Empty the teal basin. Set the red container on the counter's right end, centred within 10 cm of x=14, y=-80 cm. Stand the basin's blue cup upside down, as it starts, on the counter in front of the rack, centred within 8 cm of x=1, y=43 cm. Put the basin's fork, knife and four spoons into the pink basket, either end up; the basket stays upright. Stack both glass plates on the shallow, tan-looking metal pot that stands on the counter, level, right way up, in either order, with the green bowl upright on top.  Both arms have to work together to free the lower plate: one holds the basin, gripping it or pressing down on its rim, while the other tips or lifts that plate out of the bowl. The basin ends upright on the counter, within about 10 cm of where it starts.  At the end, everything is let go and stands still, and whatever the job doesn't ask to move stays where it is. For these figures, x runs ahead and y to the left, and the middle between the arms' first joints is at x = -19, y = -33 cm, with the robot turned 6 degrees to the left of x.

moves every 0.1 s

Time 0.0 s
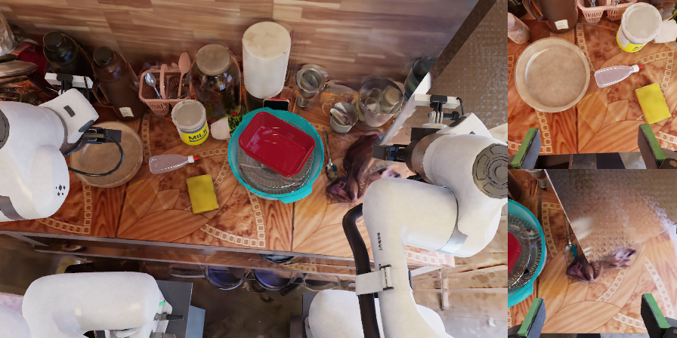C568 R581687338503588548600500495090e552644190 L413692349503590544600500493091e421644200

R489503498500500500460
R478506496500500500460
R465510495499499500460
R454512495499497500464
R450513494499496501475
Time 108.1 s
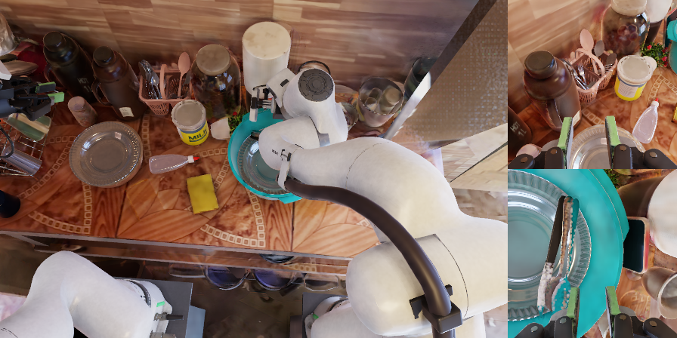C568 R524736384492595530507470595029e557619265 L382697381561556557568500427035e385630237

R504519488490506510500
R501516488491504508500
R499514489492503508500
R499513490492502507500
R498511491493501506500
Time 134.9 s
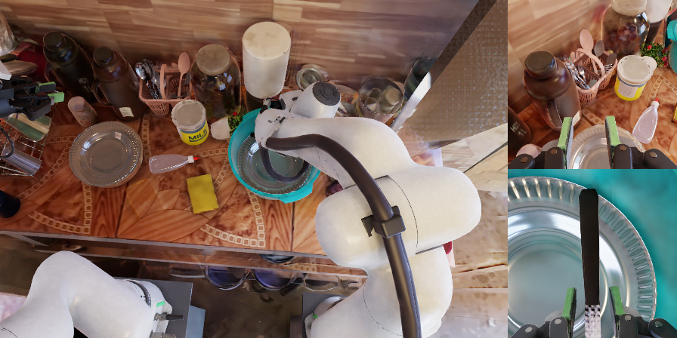C568 R522766378478597508536500593036e550627286 L382697381561556557568500427035e385630237

hold
hold
hold
hold
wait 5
R500499500500501500464
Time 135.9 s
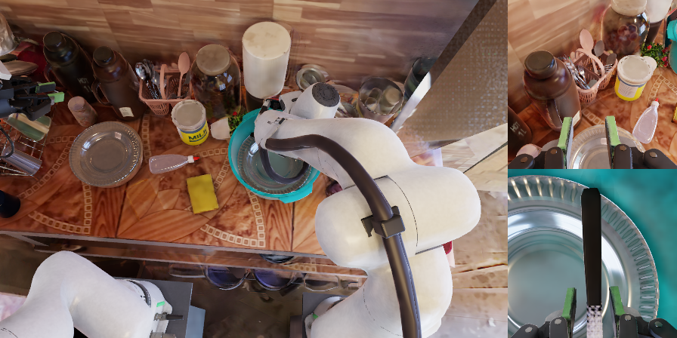C568 R522766378478597509536500593034e550627286 L382697381561556557568500427035e385630237

R500499500500501500464
R500499500500501500468
R500499500500501500478
R501499500500501500485
R500499500500501500486
R500499500500500500486
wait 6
R501491498
R502482496
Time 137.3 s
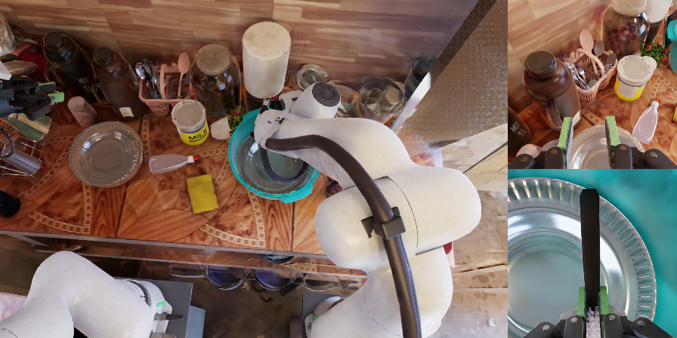C568 R522765378478597509536499593014e550626285 L382697381561556557568500427035e385630237

R503469496
R503459494
R502446494499498498490
R501438494500497497490
R496432496503492491490
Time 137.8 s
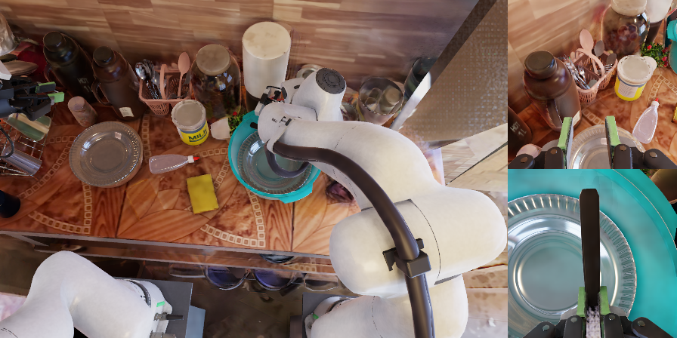C568 R522749379479597511535497594014e554622275 L382697381561556557568500427035e385630237

R492430499506488487490
R487442503509485483490
R484456506510484482490
R483472508510484480490
R483483510509484480490
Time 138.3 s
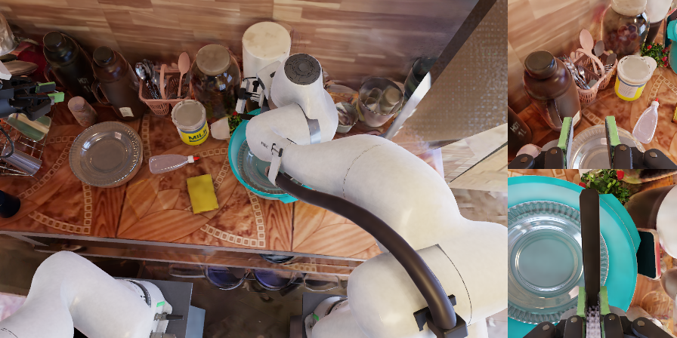C568 R515729379494597523515478596014e557619263 L382697381561556557568500427035e385630237

R483488513509484479490
R483488516510483480490
R483487518511483480490
R483487520511484480490
R482488521511484480490
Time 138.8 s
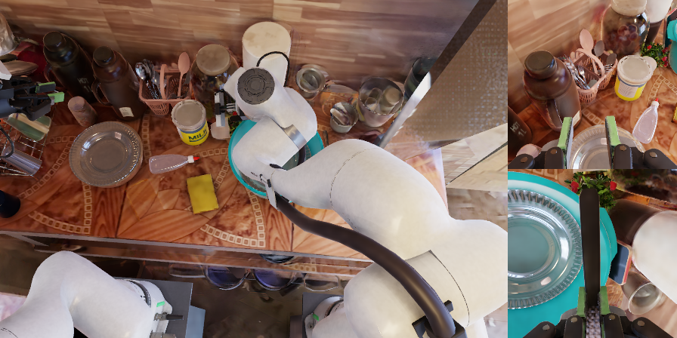C568 R509724381508593536489465593014e555619262 L382697381561556557568500427035e385630237

R481488521511484480490
R480489522511484480490
R480489523511484479490
R479490524512485479490
R477491525512485479490
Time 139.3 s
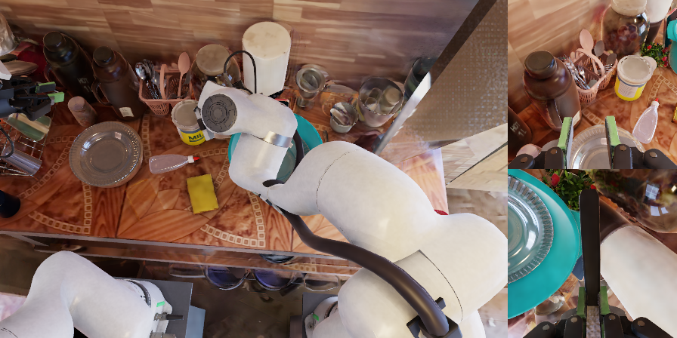C568 R500718386518581556458455579014e552619263 L382697381561556557568500427035e385630237

R473492526512485479490
R470494528512485479490
R466496530512485479490
R462498532513485480490
R458501534513485480490
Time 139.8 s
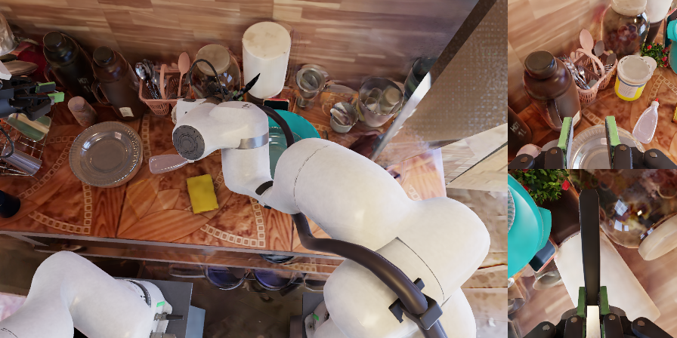C568 R488715391521565573432457559014e548621268 L382697381561556557568500427035e385630237

R455503536513485480490
R467504530509490485490
R465505531509490486490
R463504532511489485490
R470502528509491488490
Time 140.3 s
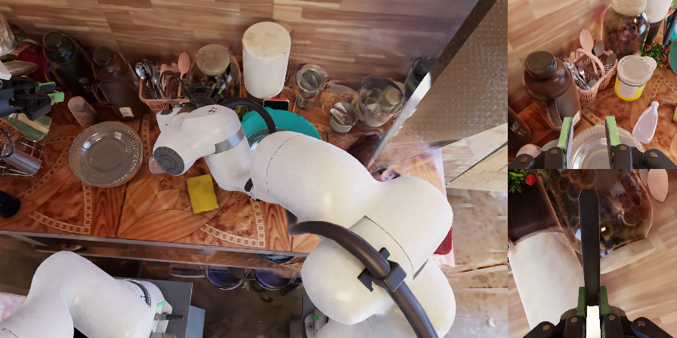C568 R475716397519552583416465541014e541624275 L382697381561556557568500427035e385630237

R465505529510490487490
R461505531511489485490
R469504527510491488490
R464506528510490487490
R461505531511489485490
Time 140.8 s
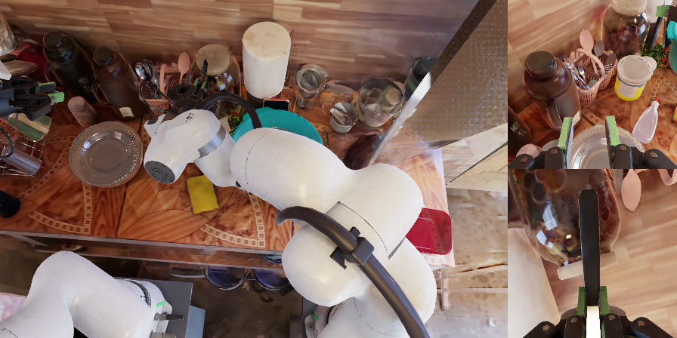C568 R464716402513540591407474525014e534629281 L382697381561556557568500427035e385630237

R468504527509491488490
R465505528509490486490
R465505529510490486490
R468504528509490486490
R470505527509491487490
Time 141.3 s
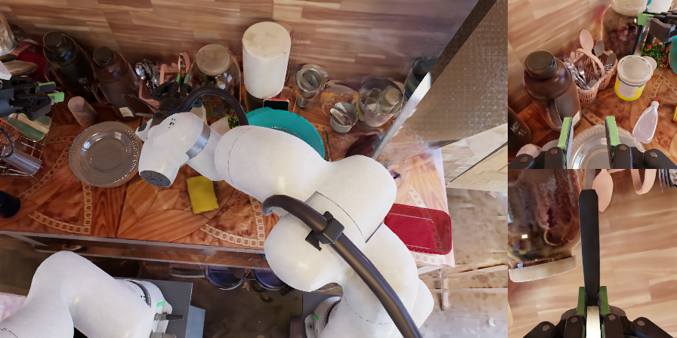C568 R453717406506530595402484511014e529633286 L382697381561556557568500427035e385630237

R473505525508493489490
R476504523507494490490
R479504521506495491490
R482504520506495492490
R487503518505497494490
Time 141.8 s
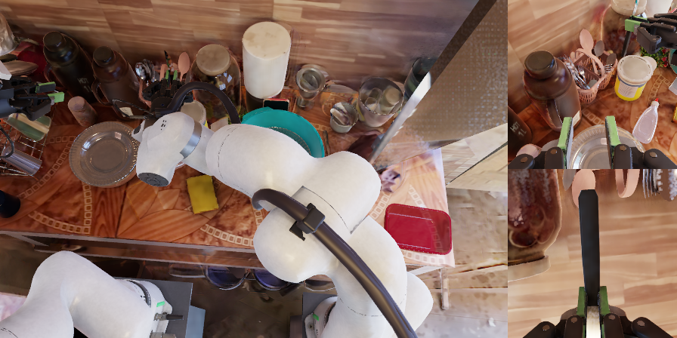C568 R445717410499523597400493501014e525637289 L382697381561556557568500427035e385630237

R489504517505497494490
R489504516505498494490
R488503516505497494490
R488504516505497494490
R490504515504498495490
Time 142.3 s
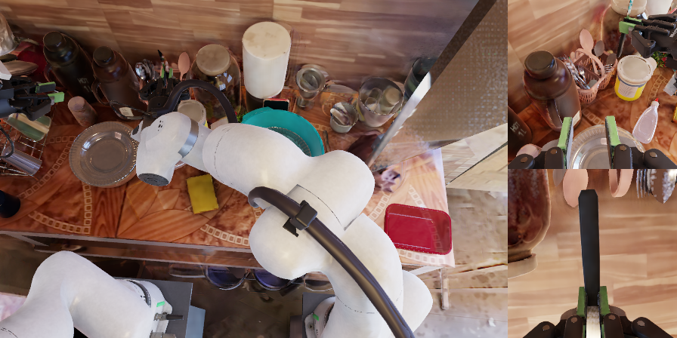C568 R442718411497520598400497497014e523639290 L382697381561556557568500427035e385630237

R493504514503499496490
R495504513503500497490
R496503512503500498490
R497503511503500498490
R497503511503500498490
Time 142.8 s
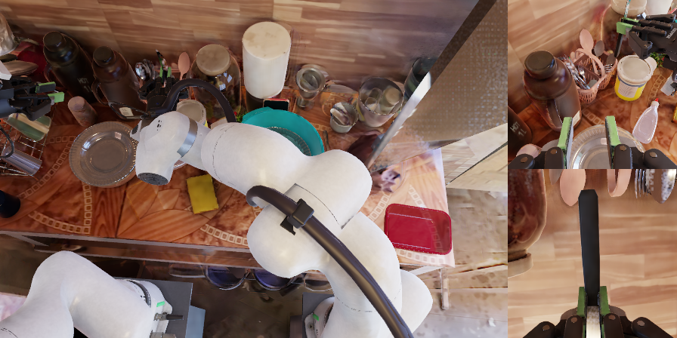C568 R441718413496519598400499496014e522640291 L382697381561556557568500427035e385630237

R498504510
R498503507
R498502504
hold
hold
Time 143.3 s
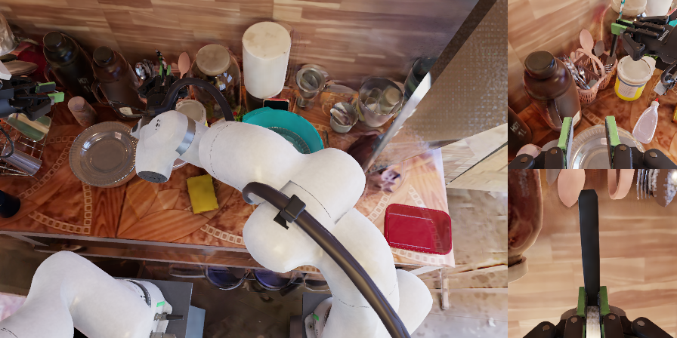C568 R440719415497517598400500497014e521643293 L382697381561556557568500427035e385630237

R501498499
R501498498
R501499498
R501499498
R502499498
R502499498
R502499498
R502499498
R491502495499500501490
R481505491
R468508487498500503490
R459512486497500504490
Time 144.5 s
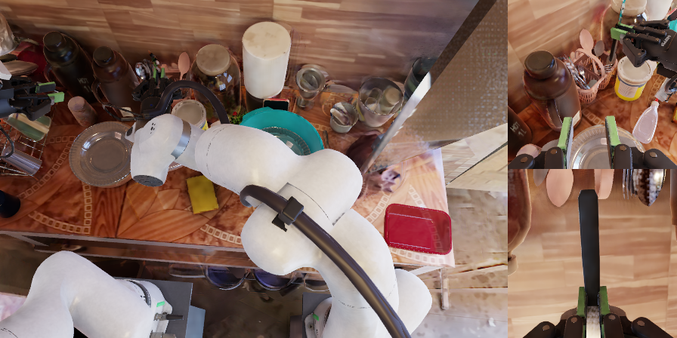C568 R436719412495517598400499495014e520643292 L382697381561556557568500427035e385630237

R458515489497501504490
R459518499497502504490
R461520508497502504490
R471517525497503503490
R481515537497503502490
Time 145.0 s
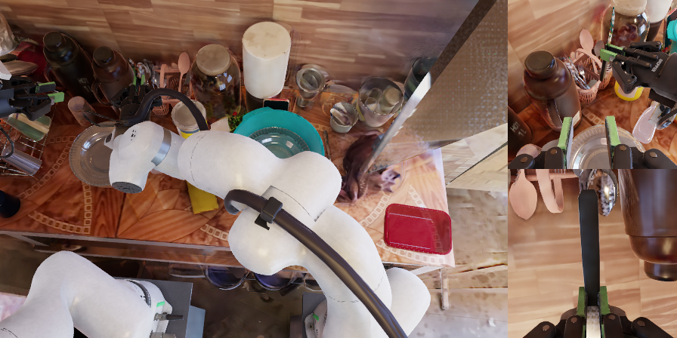C568 R421721409493518598400495494014e514649294 L382697381561556557568500427035e385630237

R488512546498503501490
R491512550497502501490
R492522542497501502490
R492532533496500502490
R492542519496500501490
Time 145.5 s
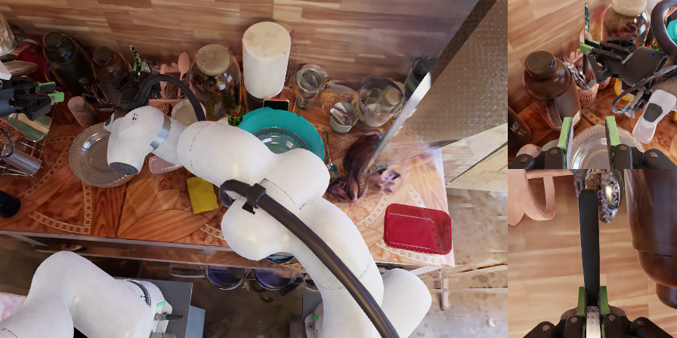C568 R420725422495518598400495496014e511659300 L382697381561556557568500427035e385630237

R492547509495499501490
R492547503494499500490
R493545501494499500490
R493540501494499501490
R494537502494500501490
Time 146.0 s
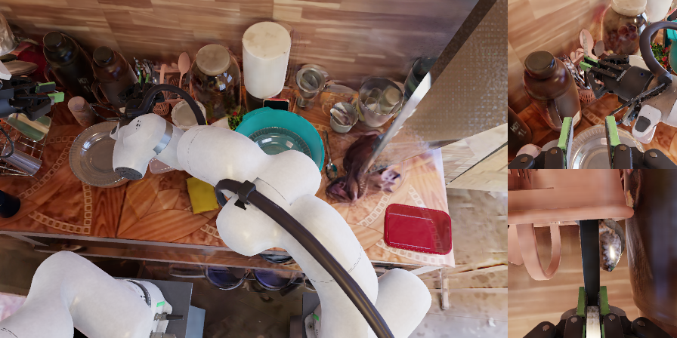C568 R419739422495523597400498496014e509666303 L382697381561556557568500427035e385630237

R494534503495500501490
R495533504495500501490
R495525504495500502490
R495518504496500502490
R495511504497500502516
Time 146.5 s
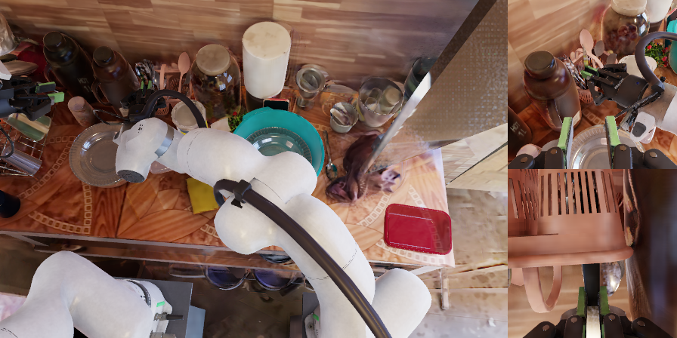C568 R419747421495525597400499495014e507670304 L382697381561556557568500427035e385630237

R496508504497500502516
R496508503497500502515
R496509503497500502506
R497509503497500501500
R499507503
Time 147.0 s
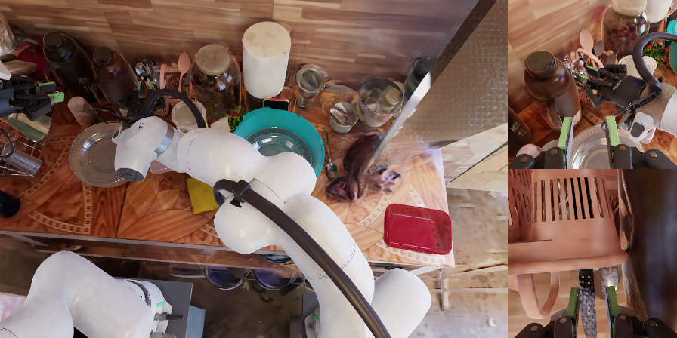C568 R418748422495528596400497495029e507671304 L382697381561556557568500427035e385630237

R499504502
hold
hold
hold
hold
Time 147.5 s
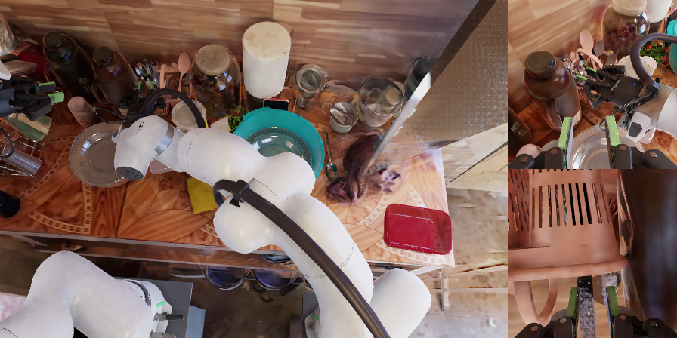C568 R418749422495528596400497495029e507672305 L382697381561556557568500427035e385630237

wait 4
R501495490
R501490481
R502485471
R505479464500501501500
R512470461499504502500
R517464460498507504500
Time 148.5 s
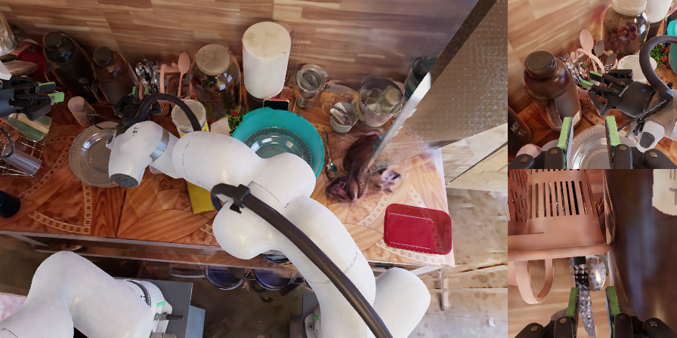C568 R416745415494530595400497495029e507666301 L382697381561556557568500427035e385630237

R523458462497510506500
R527455464495512507500
R530453465495513508500
R537458466494513508470
R543463466494513507470
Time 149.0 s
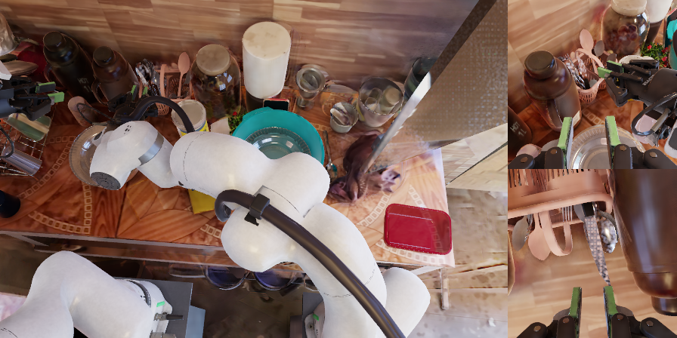C568 R421731405503537593401486509020e512652295 L382697381561556557568500427035e385630237

R549468467493513507474
R542477474495510504485
R546484475496509504500
R551490475496509504500
R557494474496510505500
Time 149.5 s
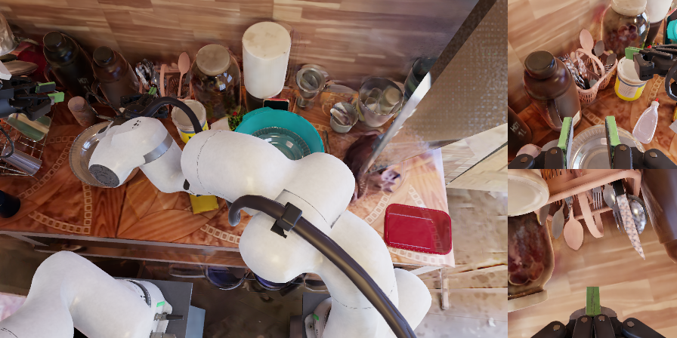C568 R433724399511545588404481522000e519642290 L382697381561556557568500427035e385630237

R548494477497508504500
R549493476497508505500
R550493474497508506500
R554494473496509506500
R545495476497506505500
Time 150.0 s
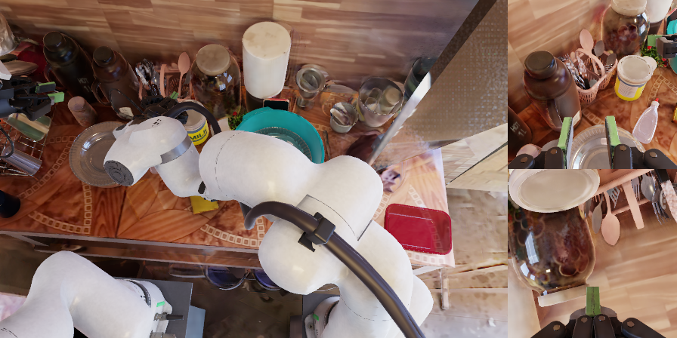C568 R449723395517551584408478533000e527634285 L382697381561556557568500427035e385630237

R546494476497506505500
R548495475496507506500
R553495473496508507500
R544495477497507506500
R546494476497507505500
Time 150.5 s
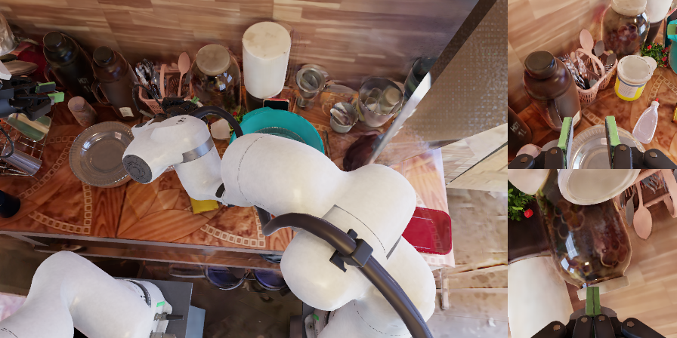C568 R461722391520557580412474541000e534628280 L382697381561556557568500427035e385630237

R549495475497508506500
R554496474496508506500
R546496478498507505500
R547495477498507505500
R549496475497508505500
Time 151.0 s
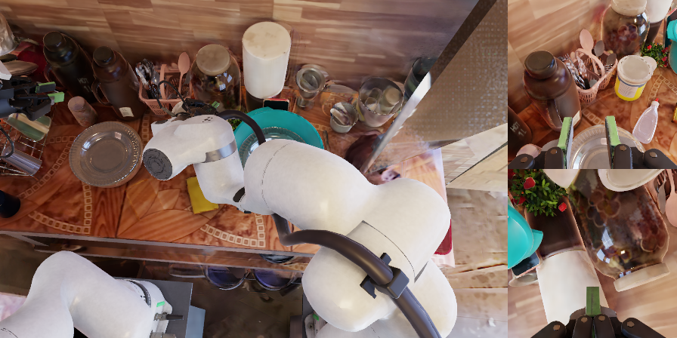C568 R477721386524563574418471550000e542623272 L382697381561556557568500427035e385630237

R553496474496508506500
R544496477497506505500
R546496477497506504500 L506502499498499501500
R549496475496507504500 L513504499496498502500
R553497473495508504500 L520506498495497502500
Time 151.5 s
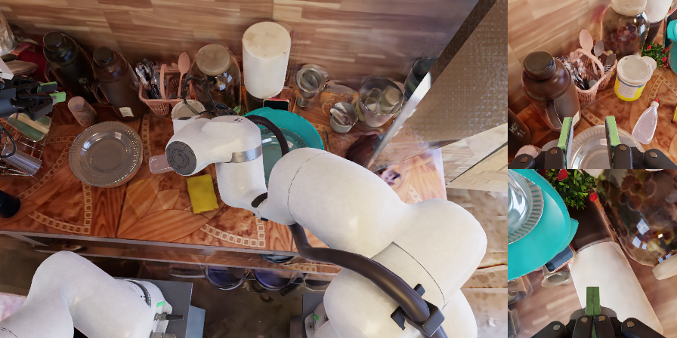C568 R491721382526569568426468560000e548620265 L383698382561556556568499427035e385630237

R544497477496506503500 L517506497495497502500
R546498476496506504500 L523510494492496503500
R547500475495507505500 L527513491490494504500
R553502473494509506500 L534516490488493505500
R544502477495507504500 L526515491489494505500
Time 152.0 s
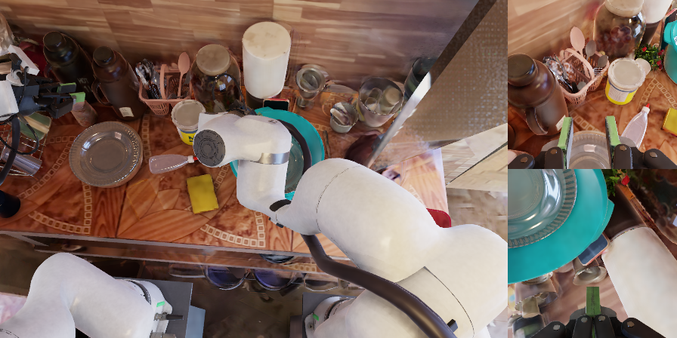C568 R506720378527575560436468569000e555618257 L395699382558561554571495430035e389628237

R541503477495507504500 L528518490488493506500
R539506476494509505500 L529519490487492506500
R540509475493510506500 L535521489486492506500
R533508479495508505500 L526518490489493505500
R530509481494508505500 L527519491488493506500
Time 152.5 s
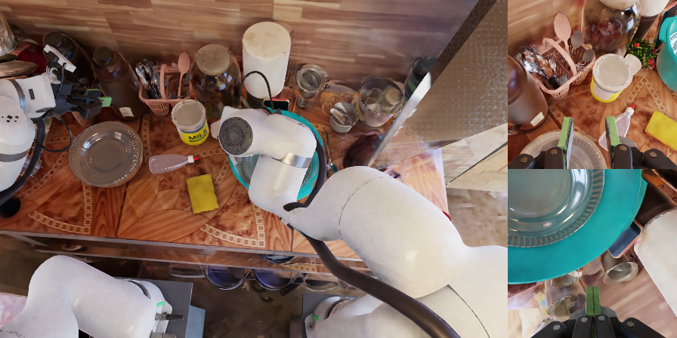C568 R518722374527582551447469579000e559618252 L409704381552570549576489435035e395626237

R528511481494509506500 L528520490487492506500
R528514481492510507500 L534521490486491507500
R523511483494507505500 L525518492489493506500
R521512484494508505500 L526519492488492507500
R519514484494509505500 L526520492487492507500
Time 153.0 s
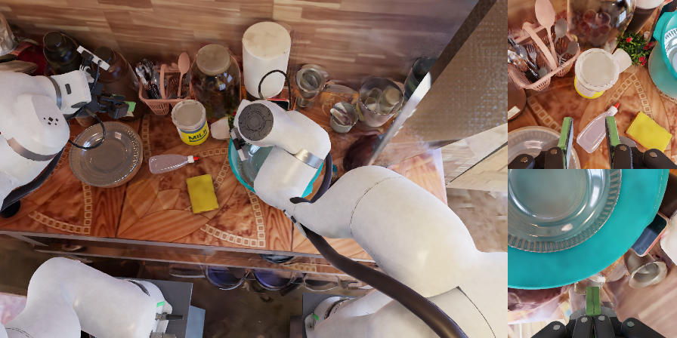C568 R524726371525588541460471587000e561618252 L423708379546578543580484442035e401623239

R520517483492510506500 L532522491486491507500
R517514485494508504500 L523519494489493506500
R518515486493508504500 L524520494489492506500
R518517486492509505500 L525521494488491507500
R519520485491511506500 L531522493486491507500
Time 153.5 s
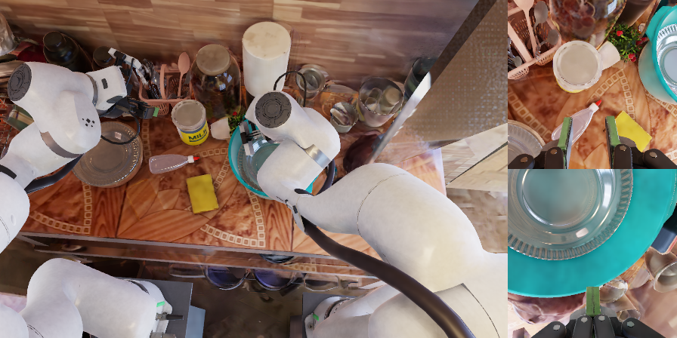C568 R528729369521593531474474593000e562618252 L437713377540585535585480451035e406621243

R517518487492508504500 L523519495489493507500
R516519487492508504500 L524519496489493507500
R516519486491509504500 L524519497488492507500
R517521485490511506500 L530520497487491507500
R516518487491508504500 L522517499489493506500
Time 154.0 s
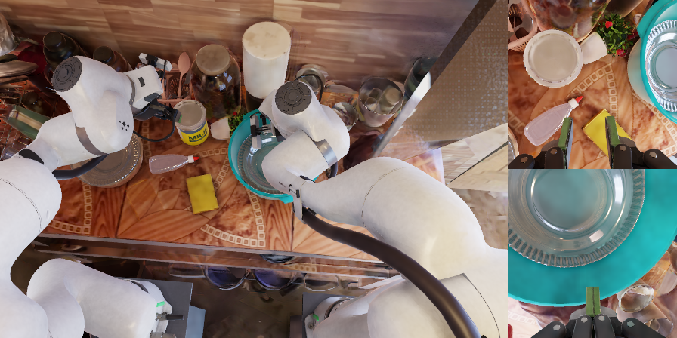C568 R533734367515597521488480597000e562618255 L450718375534590527589479460035e412619248

R516518487491508504500 L524520498488493506500
R516518486490509504500 L525522497487493506500
R517520485489510505500 L531525495485492507500
R515516487491508503500 L524520497488494506500
R515516488491508503500 L525523497488494506500
